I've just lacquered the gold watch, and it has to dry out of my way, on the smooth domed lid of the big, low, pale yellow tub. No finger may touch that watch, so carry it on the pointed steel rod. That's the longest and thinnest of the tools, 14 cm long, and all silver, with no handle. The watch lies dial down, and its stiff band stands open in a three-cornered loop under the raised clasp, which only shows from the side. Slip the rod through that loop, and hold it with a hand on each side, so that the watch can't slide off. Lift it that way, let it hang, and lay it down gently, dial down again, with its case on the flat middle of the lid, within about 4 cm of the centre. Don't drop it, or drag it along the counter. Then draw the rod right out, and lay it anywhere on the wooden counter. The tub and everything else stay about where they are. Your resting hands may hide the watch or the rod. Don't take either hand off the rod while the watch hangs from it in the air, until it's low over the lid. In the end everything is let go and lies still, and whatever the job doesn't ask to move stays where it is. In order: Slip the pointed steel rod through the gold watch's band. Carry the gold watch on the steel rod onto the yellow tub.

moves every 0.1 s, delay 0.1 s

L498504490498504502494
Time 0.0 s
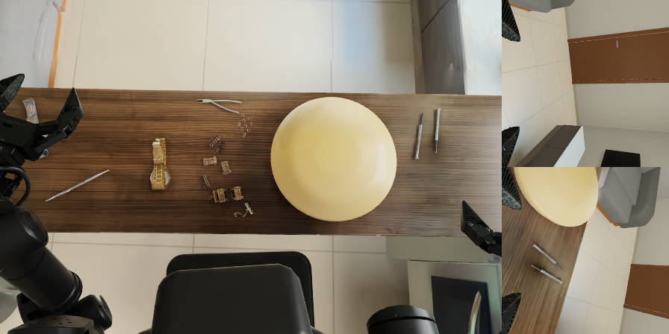C579 R607678278469557576593500538095e594691183 L415677331525526593596502473095e421707213

L497509481496507503494
L490518465492511506484
L489524452490517508486
L483528444489518509478
L483530441488519508484
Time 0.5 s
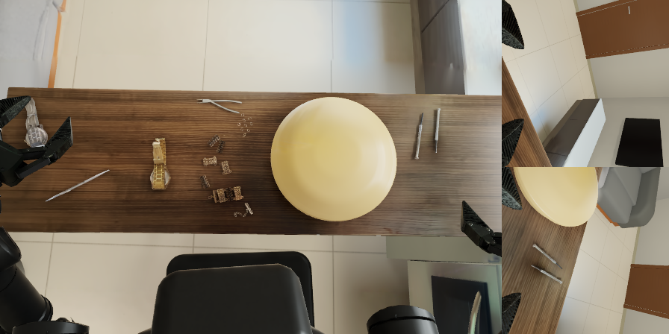C579 R607678278469557576593500538095e594691183 L414683314543538582587506451079e410702201

L484530440488520507482e473474453
L484530440488521506488e476472457
L485529443489521505491
L486527446490520504500
L490520460493515503500e484474475
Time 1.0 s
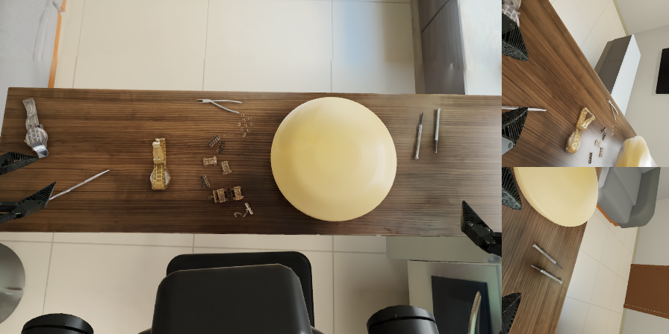C579 R607678278469557576593500538095e594691183 L407696284565556551559504420058e398691181

L492514474495509502500e484474479
L495509485497504501500
L498504494
hold
hold
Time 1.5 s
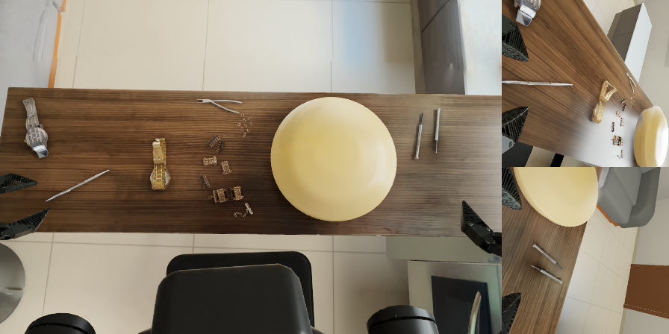C579 R607678278469557576593500538095e594691183 L405701275569560540549501413057e394684175

hold
L500507500499501500488
L500513501500502500488
L501517502500502500477e492488494
L501517502500501500483e490485492
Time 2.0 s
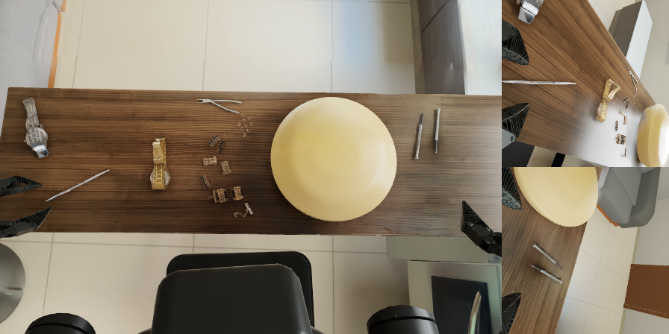C579 R607678278469557576593500538095e594691183 L405704276570560539548501412046e394683175

L500518498498502500484
L501516499498501500490
L500512501499500500495
L500509500e494490496
L500507500e494490496
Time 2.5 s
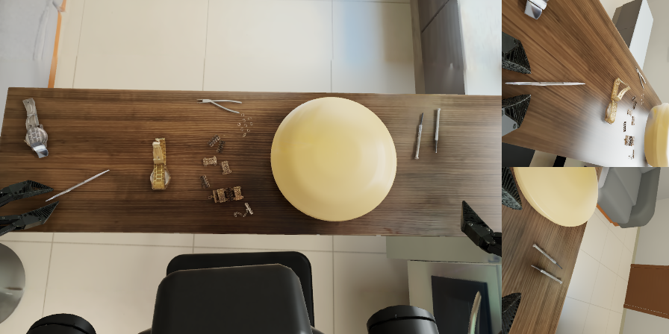C579 R607678278469557576593500538095e594691183 L405710276571559538547501412028e392680173

L500507497
L499507497
L499507497
L499506497
L499507497
L499507497
L499507498
R492499504501498501500 L499503498498500501484
R484498509502495503500 L499499497498500501484
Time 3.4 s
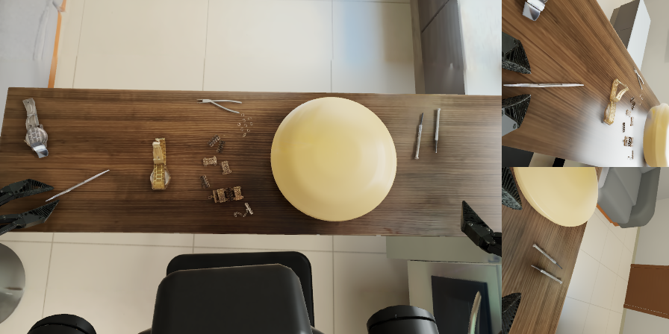C579 R607678278469557576593500538095e594691183 L405710276571559538546501411026e390678172

R469496516503491506493 L499499498499499501476
R460494521504488507493e505502514 L499500500500500500483
R451491525505485508489e505502518 L500501500500500500492e494491498
R449491524505484508491 Le493489497
R446491525505484508489 L500498499
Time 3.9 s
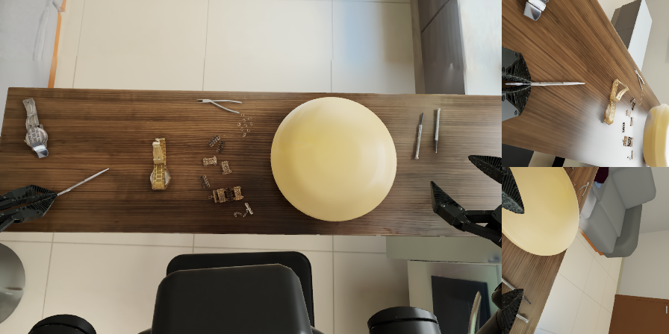C579 R588676288448547571583507556086e595693191 L405710276571559538547501412003e389676171

R445490524505484508492 L500495500
R444490522505483508489 L501490502501501501498
R444489521505483508491e498504530 L502486503502502501498
R443489518504483507488e498502530 L503483505504504501498
R444490516504483505491 L503481508507505502498
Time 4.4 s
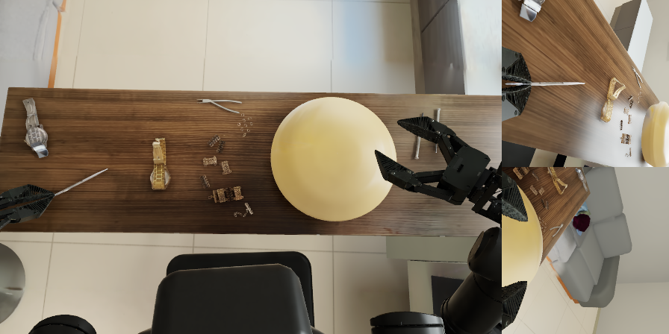C579 R560672300423533555562512578072e593697206 L405706276571560537545501411003e388674172

R441488512504483504488 L504485512509506502498e491493506
R440488509504483504492 L505489513509507502498e490493508
R440487504503482502488 L505495512508508503498
R440488500502482500492 L506496514509508503498
R441490497502483498488 L505498515509508502498
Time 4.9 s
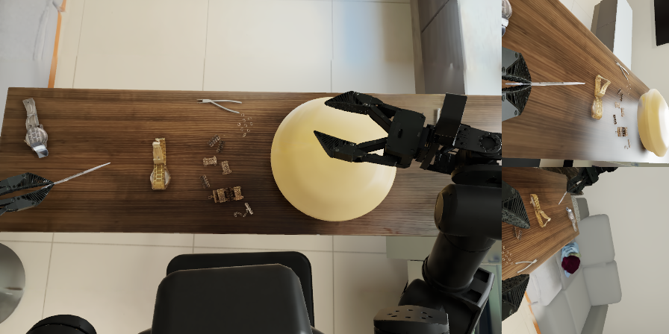C579 R530667305408525531534511593057e591697224 L407700281573557537533517407003e385674176

R440492494502483497491 L505498515509508502498
R440496491502483495488 L505499515510508502498
R441500489502484493491 L506499515510508502498
R444507485501484489488 L506500516509507502498e492497515
R445512483501485486491 L507500517510507502498e491497516
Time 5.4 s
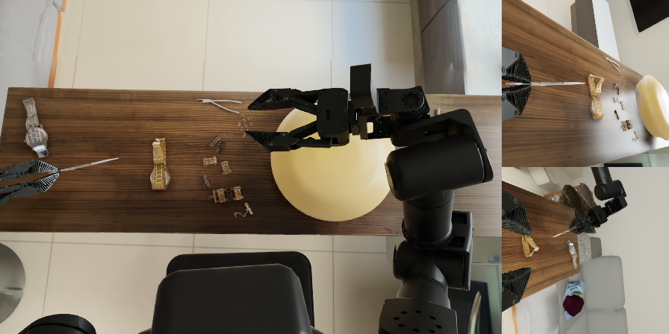C579 R500666302406534504507508599041e587690245 L410700288576554535519534408003e383676183

R451522485501488481489 L508503516509508502498
R457530487501490476493 L508505516509508502498
R470536494502494473493 L509506517508506502498
R480539501503497472500 L510508516507505501498
R489538506503499474500 L510507512505504501498
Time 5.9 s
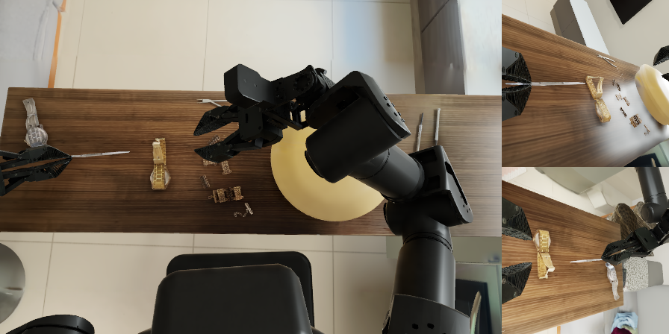C579 R479683297427567489494510599029e579673267 L414703296578552534505549413003e380676192

R495535508503500476500 L508507510503503500498
R500524508503501482500e493443525 L506504507503502500498
R503516511503502485500e492452519 L504503505
R503505510503502492500 L502500503
R500500504
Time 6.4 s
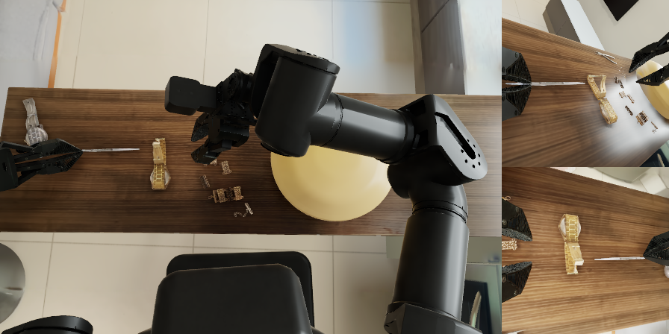C579 R477697299452587491498510600027e573652279 L417706299579552533501553415003e381678196

hold
hold
hold
hold
hold
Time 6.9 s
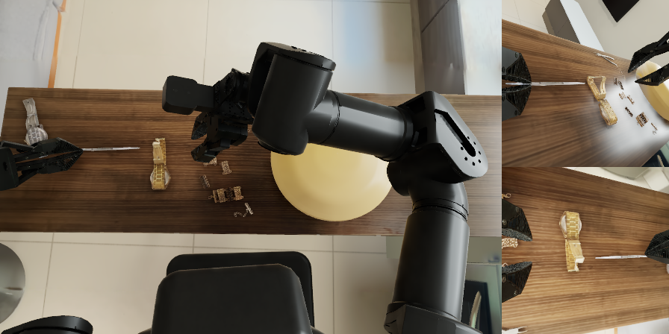C579 R477697300453588492499509600027e573651280 L418706300579551533501553415003e381678196

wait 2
R499501500500500502500 L507501500
R498502501501500504500 L513501500
R497506501501500506500 L517501499
R496507502501501507500e517507493 L518500499
R496509502501501508500e520507492 L519500499
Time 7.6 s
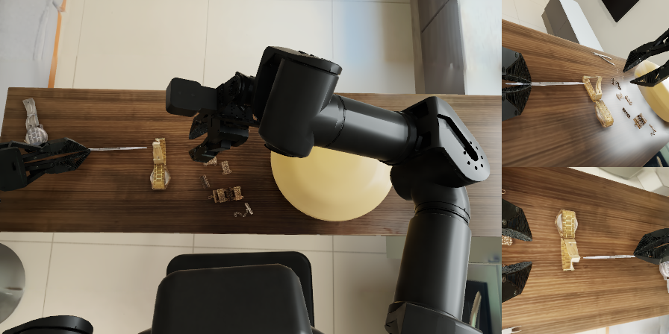C579 R476698300448585493498507600027e575654278 L422706300579551534502553415003e381678195

R497510504502501508500 L519500499
R496513502501501507500 L519500500
R493515500500501507500 L519500500
R492514500500501505500 L519500500
R494514498e502505497 L519500500
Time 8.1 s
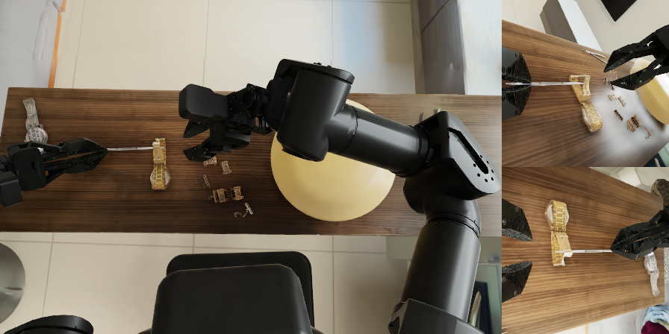C579 R472703302437577496499504600027e582659274 L431706300579551534502553415003e382679194

R493510499e500501500 L519500500
R495508500 L520500500
R494505500 L520500500
R494505500 L520499500
R496504499 L519499500
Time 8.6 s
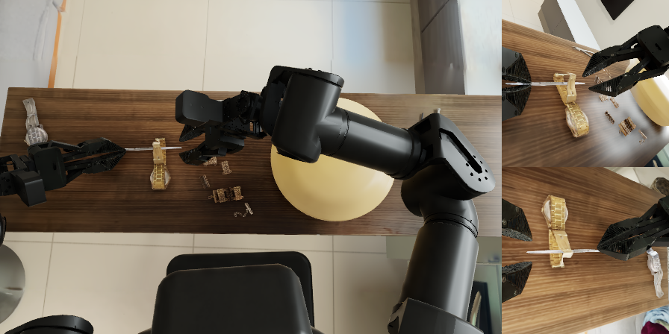C579 R469707301436577496499504600027e581661274 L441707300579551533502553415003e383681194

R499502499 L518499501
L510498501
L504498500
Le504505501
hold
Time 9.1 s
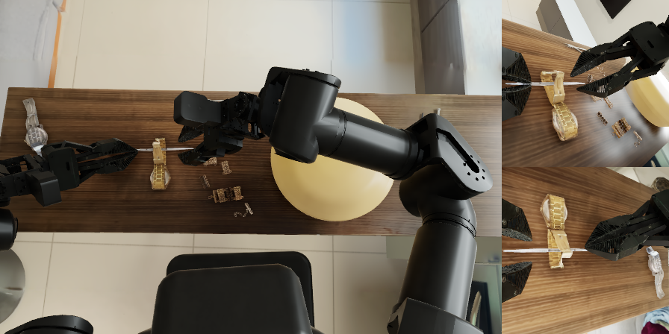C579 R469708301436577496499504600027e581661274 L446707299579551533501553415003e384681194

L500497502
L500498501
hold
hold
hold
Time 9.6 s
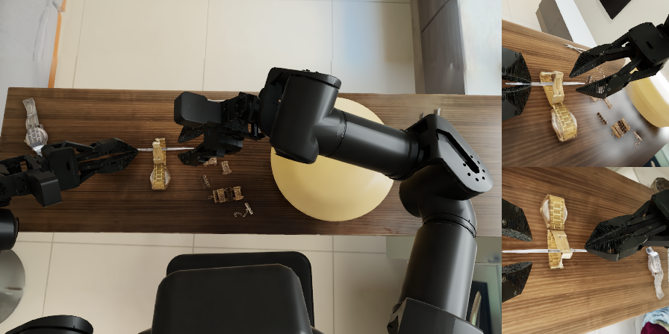C579 R469708301436577496499504600027e581661274 L446707300579551533501553415003e384682194

hold
R500500501500500500473
R500500500500500500473
R500500500500500500482
hold
hold
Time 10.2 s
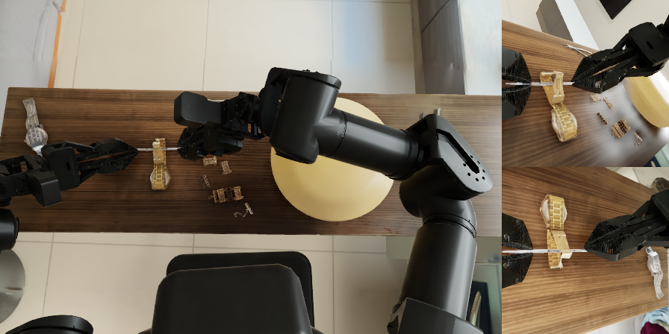C579 R468708301436577496499504600004e581661274 L446707300579551533501553415003e384682194

hold
R500495501 L500495501
R500491502 L500491502
R500487501 L500487501
R500486499 L499486499
R500486496 L499486496
R500486494 L500486493
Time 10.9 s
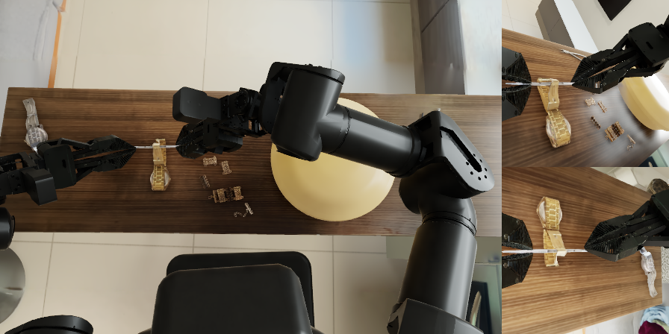C579 R469703301436576496499504600004e580659275 L446702300579551533501553415003e384682194

R500484490 L500484490
R501483487e501491503 L500483487
R501482484e501490503 L500482483
R502481481 L501482480
R501483479 L501484477
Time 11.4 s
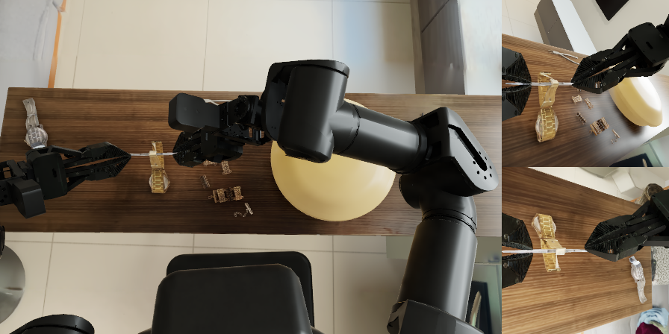C579 R469694294436576496499504600004e580657276 L446693293579551533501553415003e384680189

R500485477 L500486476
R501484478e498494503 L500485478
R501483481e502485504 L501484481
R506478491 L505479489
R509474497 L508475495
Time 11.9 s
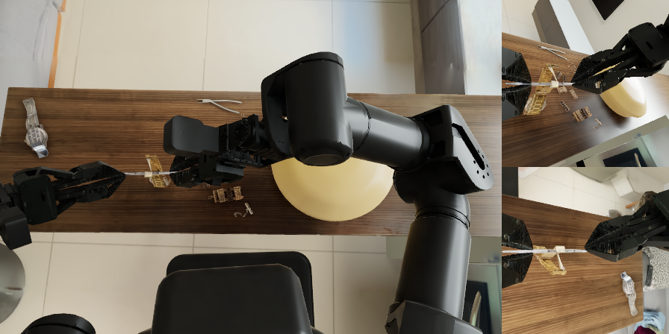C579 R469686283436577496499504600004e578655277 L447684282579551533501553415003e387680181

R520475502 L519476500
R529478505e534473494 L528478504
R540481506e547474486 L539482505
R548483508 L547484505
R551485507 L550485504
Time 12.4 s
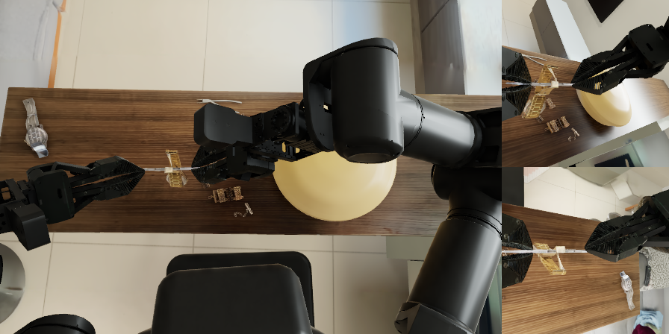C579 R483675284436576496498504600004e591644273 L461674283579551534503552415003e381676189

R552485506e551483467 L551485504
R552486506e552479460 L551486504
R552487507 L551486504e478451567
R552489506 L551489504502502502498e492460576
R553491507 L552489505502502502498
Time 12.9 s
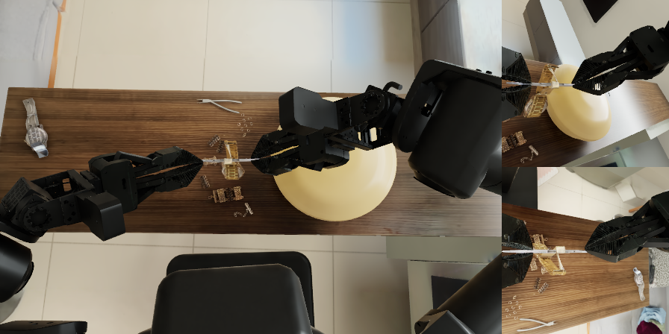C579 R509668286436576495497504600004e613637255 L486667285580550533503552414003e373662217

R556495509 L556492507e541512604
R559499511500503499497 L561495510502500503498e560512612
R561502511500504498497 L563497510503501504498e570504602
R558502508499503499497 L559496505502503503498
R552503506 L553498503
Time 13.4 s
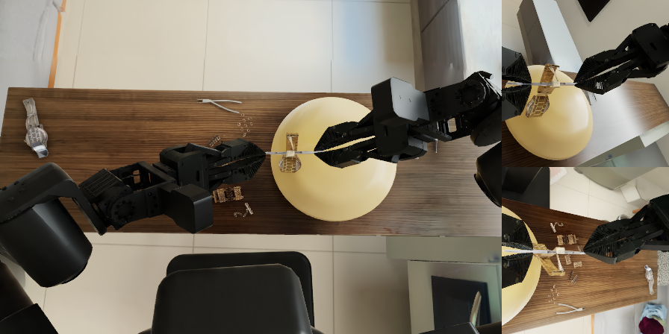C579 R536665289435576496497502600004e626631230 L513665288579551534502553415003e394664257

R550505506 L550499502
R542504505 L542499502e540493525
R534504504 L535499501e529489518
R524503504 L524499501
R518503503 L518499500
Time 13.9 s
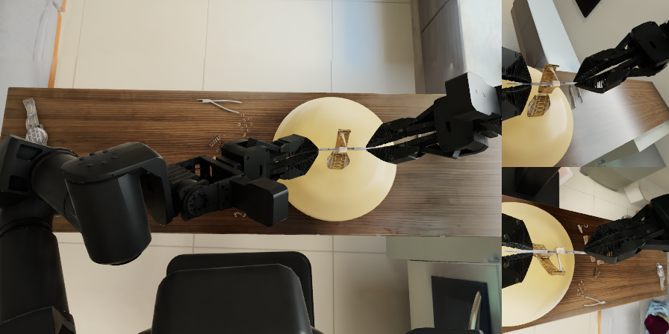C579 R556665290435576496497503600004e629626216 L534665289579552533501553415003e418663273

R509502502 L510499500
R504502501 L504498499e499494502
R502502501 L502498499e497494501
R501501501 L501498500
hold
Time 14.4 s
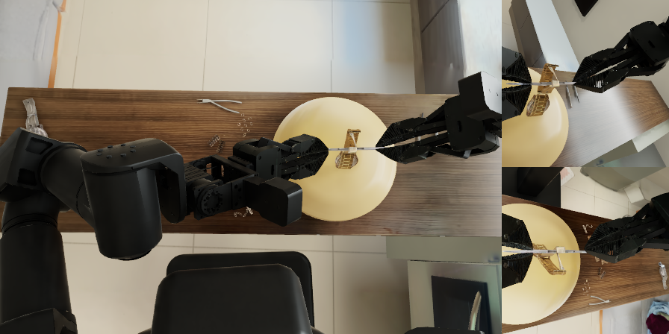C579 R559665290435576496498504600004e629625214 L537665289579552533501553415003e421661274

L501498500
hold
hold
hold
hold
hold
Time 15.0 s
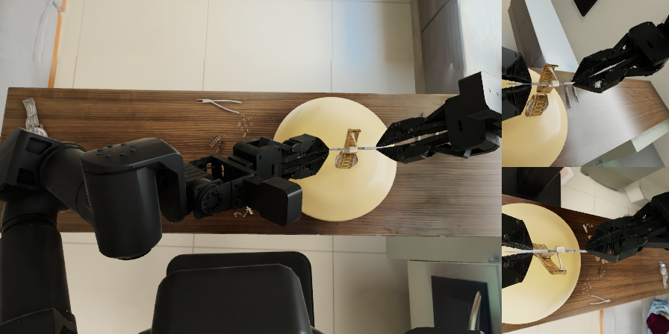C579 R560666290436576496498504600004e629625214 L537665289579552533501553415003e420661274

R500505501 L500504500
R500510501 L500508500
R500511503 L500510502
R500510505 L501510504e485490498
R500508511 L500508510e482485498
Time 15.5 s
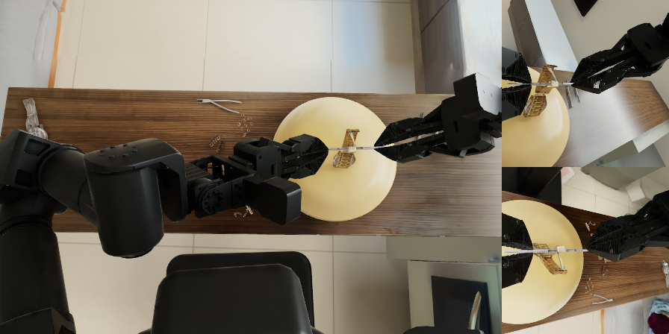C579 R560669292436577496498504600004e629626215 L537667290579551533501553415003e418661273

R499506516 L498506516
R498507519 L498508519
R498509521 L498511520
R498512520 L498514520
R498515519 L498517519
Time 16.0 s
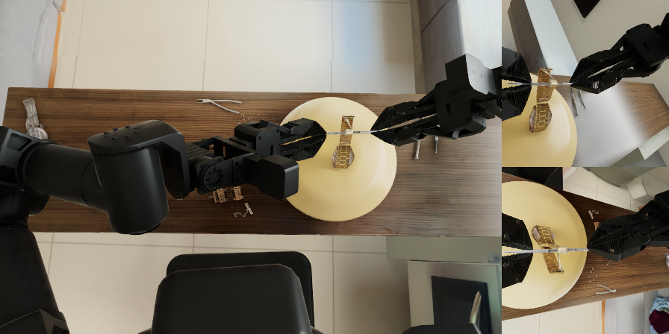C579 R560673301436577497498503600004e628630223 L537671299580551533501553415003e410656272

R498516517 L498518516
R498516514 L498518514
R499515511 L499517511
R499515509 L499517509
R499514507 L499516507
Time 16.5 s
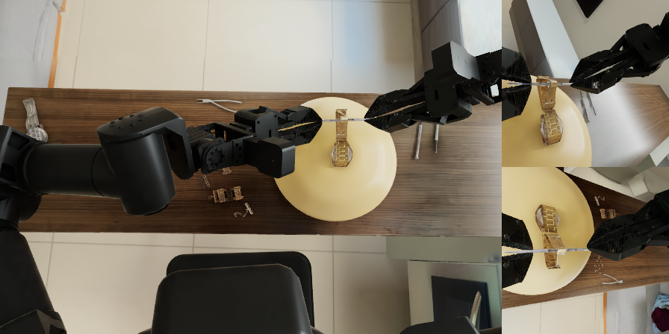C579 R560680308436576496498503600004e627635229 L537678307579551533501554416003e407657270

R499512505 L499514505
R499512502 L499514502
R499512500 L499514500
R499512497 L499514497
R500511496 L500513495
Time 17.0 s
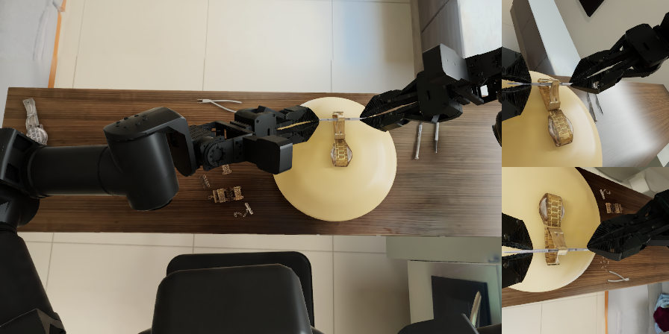C579 R560686310436576497499503600004e626637231 L537684309579551533501553415003e406659269

R500506496 L500509496
R500502497 L500504497
L500502498
L500502498
L500502499
L499502499
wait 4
R499499500500500500523
R499499500500500500523
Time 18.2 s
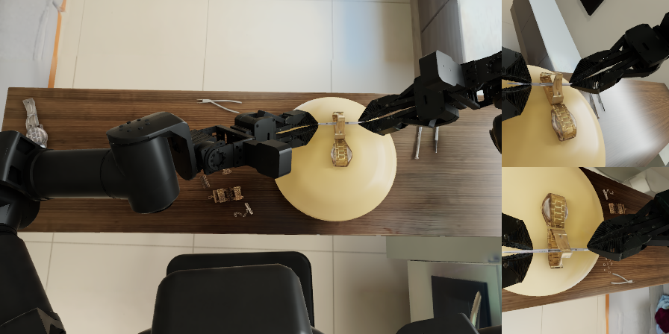C579 R560689309436576496498504600005e627637230 L537687308579551533501553415003e406660268

R500499500500500500519
R500499500500500500508
hold
hold
hold
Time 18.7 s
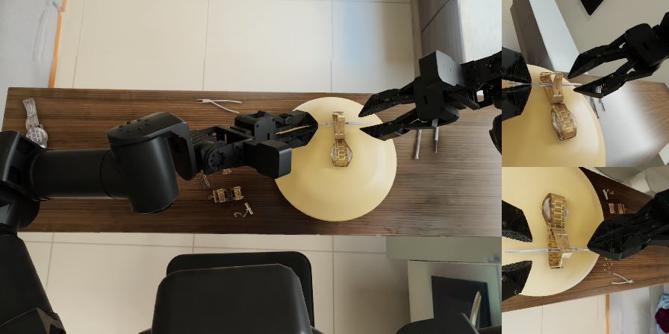C579 R560689309436577496499504600025e627637230 L537687308579551533501553415003e405660268

hold
R508496500 L493500500
R516493501 L487500499
R524487503 L483499499
R527483503 L482499499
R529476504 L480499500
R530471504 L480499500
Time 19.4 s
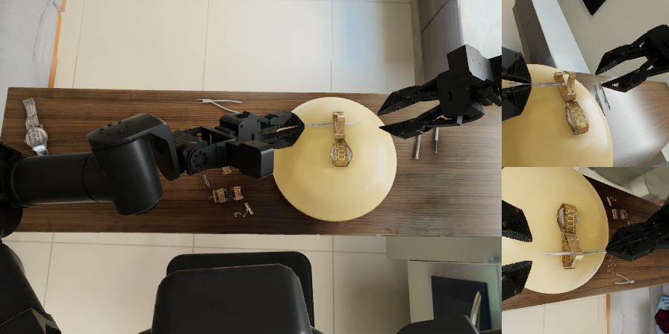C579 R569683309436576495498505600025e627635228 L530687307579552533501553415003e399659264

R525474505 L481498500
R519480504 L481499499
R509490502 L481499499
R503497502 L480499500e485501483
L477498500e482500479
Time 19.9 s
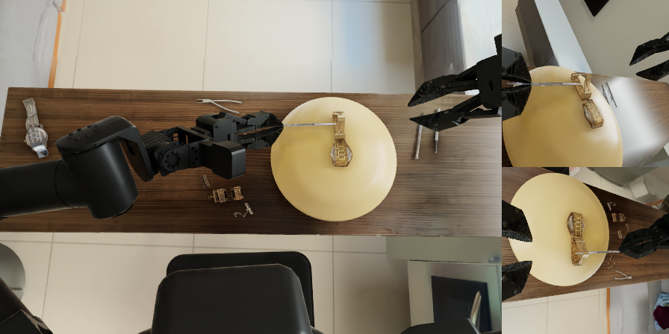C579 R578674309436576496499504600025e627633227 L519687307579552533500553415003e389656256

L473499499
L462499499497499499498
L453499498494499500498
L444499500491499500498
L440498500488498499498
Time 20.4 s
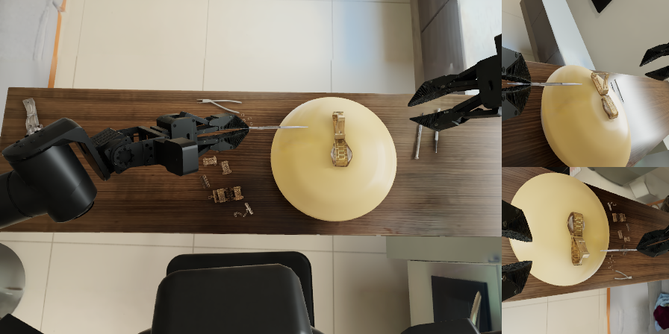C579 R578674309436576496498504600025e627633227 L501687305580553528500547412003e377652242

L438503502487497500498
L439507501488498500498
L440513501487498500498
L440518501486498500498
L442519500485499499498
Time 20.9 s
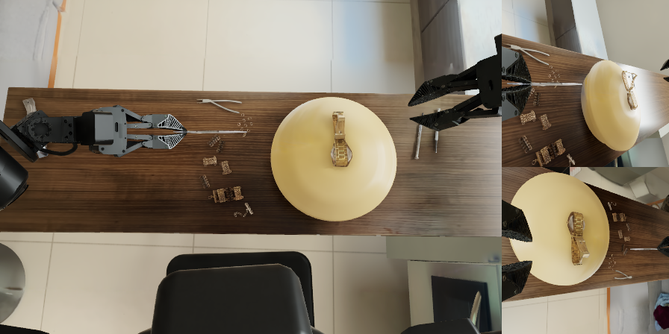C579 R578674309436576496498504600025e627633227 L471690304580559515500524403003e369643226

L442521500485498499498
L448523501487498500498
L454526500489498500498
L474527501494499500498
L491529501
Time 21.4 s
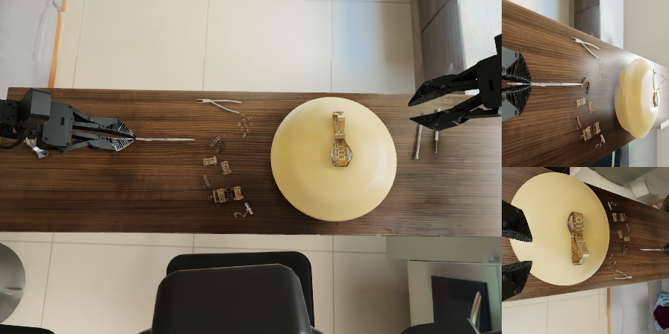C579 R578674309436576496498504600025e627633227 L445701304580560502502502400003e368642222

L501521500e502513503
L500515500e502511501
L501507500
L500504500
hold
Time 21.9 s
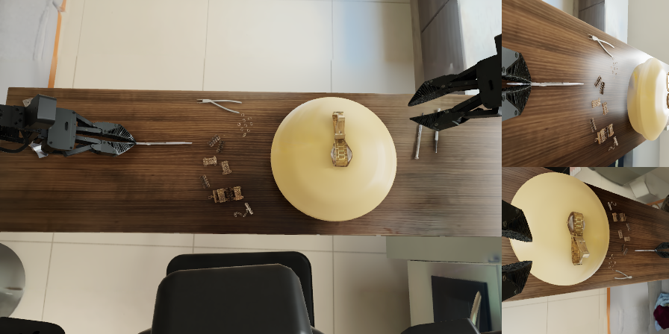C579 R578674309436576496499504600025e627633227 L444709304580560501502500400003e369646223

hold
hold
L500500501500500500514
L500500500500500500513
L501500500500500500510
hold
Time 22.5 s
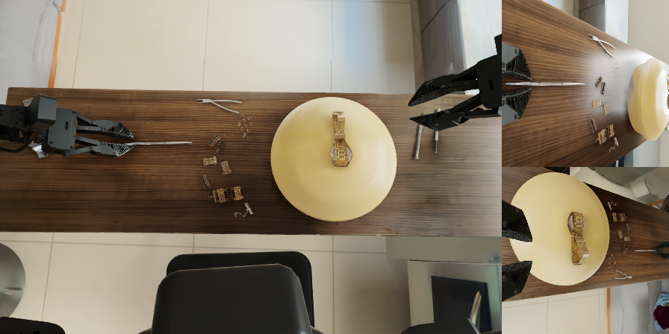C579 R578674309436576496499504600025e627633227 L444709304580560501502500400012e369646224

hold
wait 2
L500493500
L500487500
L494476500500500500506
L489470500500500500506
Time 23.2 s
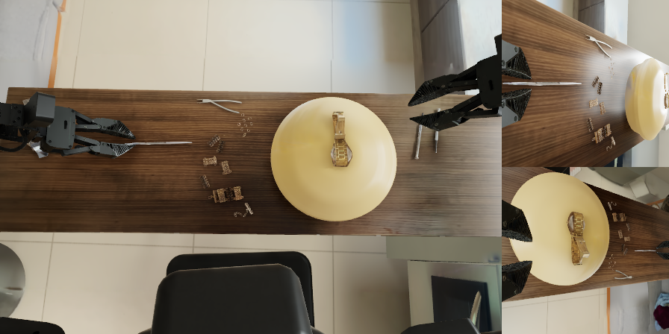C579 R578674309436576496499504600025e627633227 L444706304580560501502499400014e368645223

L484468502501499500509
L483470501501499500507
L486478501501500500506
L490485501
L495492501
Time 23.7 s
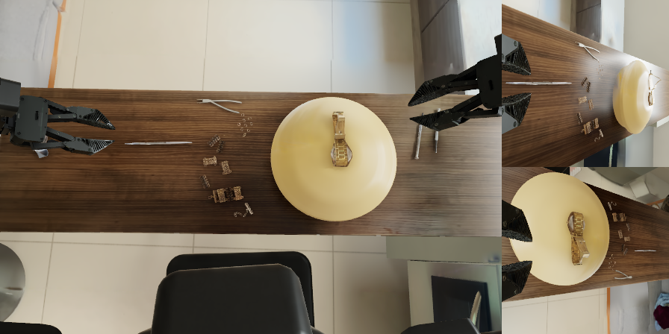C579 R578674309436576496499504600025e627633227 L438693304580560501501500400024e367640220

L497496501
L499498500
hold
hold
hold
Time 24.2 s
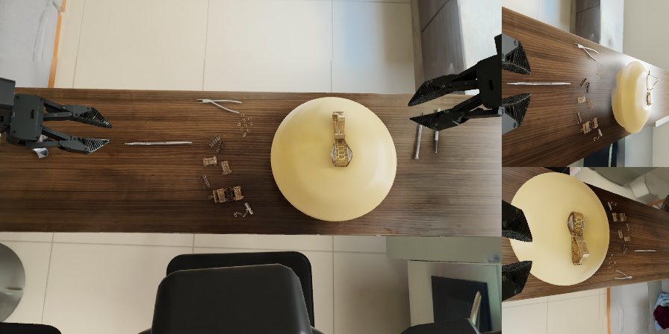C579 R578674309436576496499504600025e627633227 L437692304580560501502500400025e367640220

hold
hold
hold
hold
hold
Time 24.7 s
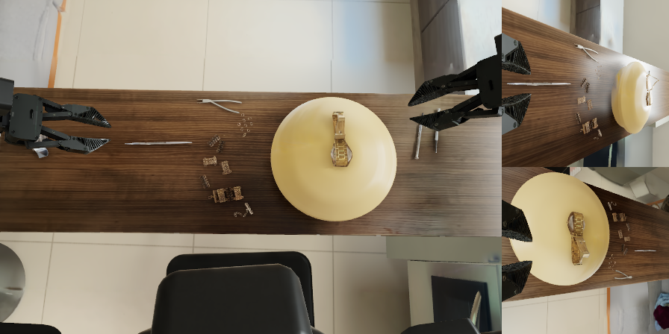C579 R578674309436576496499504600025e627633227 L437692304580560502502500400025e367640220

hold
hold
hold
hold
hold
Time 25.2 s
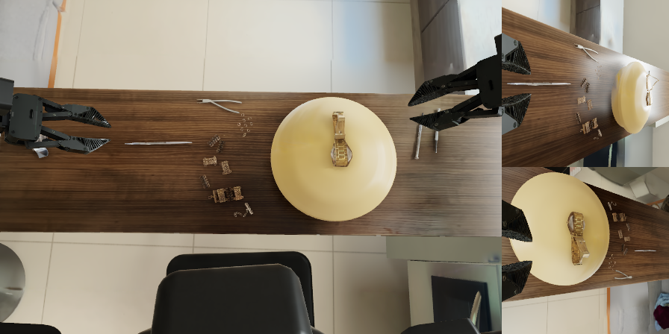C579 R578674309436576496499504600025e627633227 L437692304580560502502500400025e367640220

done
